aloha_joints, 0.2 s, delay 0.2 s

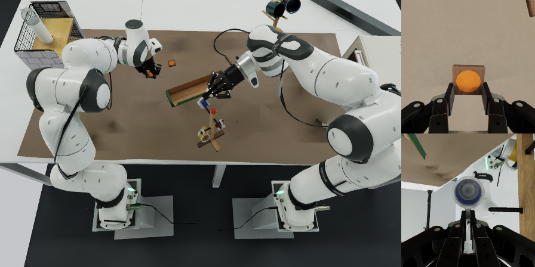R joints 21 -5 4 -130 68 100 55, 327 5 244, -45 79 -42, -87 -50 -2, 7. L joints -8 17 -9 -117 3 136 -6, 588 291 25, 2 -1 -100, -15 -99 0, 39. Camera -203 21 1079, 40 0 -92, 1 -100 0
[-0.133, 0.303, -0.153, -2.036, 0.057, 2.381, -0.102, 0.45, 0.374, -0.090, 0.063, -2.267, 1.183, 1.754, 0.956, 0.09]

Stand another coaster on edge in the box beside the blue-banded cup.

[-0.058, 0.135, -0.219, -2.144, -0.164, 2.398, 0.267, 0.00, 0.396, -0.007, 0.086, -2.043, 0.883, 1.840, 1.216, 0.00]
